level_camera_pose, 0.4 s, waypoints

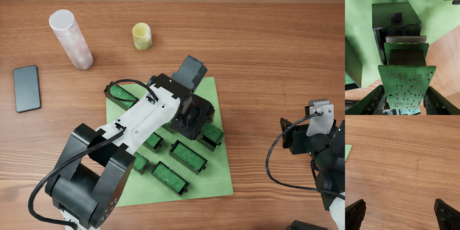R 323 737 259, -11 59 80, 99 1 14, 75. L 89 772 251, 49 87 -8, 55 -24 80, 34. Camera 863, 0 94 35, 100 -1 0
R581684315489559580599501514075 L522693313549587492555476580034

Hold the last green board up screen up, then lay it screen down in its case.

R581684315489558581599500513076 L519694313548587490556478580023
